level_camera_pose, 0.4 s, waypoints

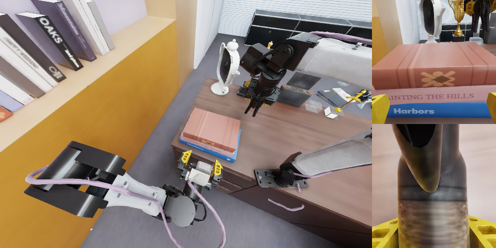R 302 356 372, 31 89 33, 84 -9 -53, 47. L 63 429 146, 36 -1 93, 93 1 -36, 91. Camera 545, 1 82 57, 100 -1 0
R576589343531589533584491447047 L516607287536499593593501464091

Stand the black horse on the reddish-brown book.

R560579339509587548599499483003
